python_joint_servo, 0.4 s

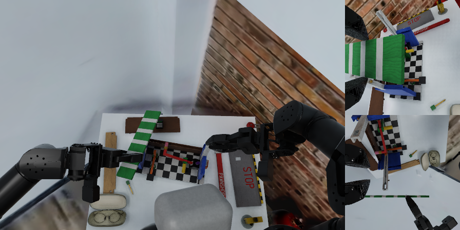R joints 13 -163 5 -116 -4 -52 -34, 347 -96 397, 8 79 -61, 23 58 78, 22. L joints -75 92 -61 -134 -22 -49 -42, 326 172 335, 30 -52 -80, 27 85 -45, 69. Camera 75 47 1248, 41 -1 -91, 1 -100 2
right.servo_j([0.220, -2.839, 0.093, -2.025, -0.075, -0.905, -0.587])
right.gripper.move(0.022)
left.servo_j([-1.305, 1.609, -1.062, -2.332, -0.388, -0.851, -0.735])
left.gripper.move(0.069)

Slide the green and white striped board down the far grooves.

right.servo_j([0.254, -2.830, 0.031, -1.986, -0.228, -0.941, -0.476])
left.servo_j([-1.313, 1.474, -1.058, -2.344, -0.309, -0.762, -0.809])
left.gripper.move(0.029)
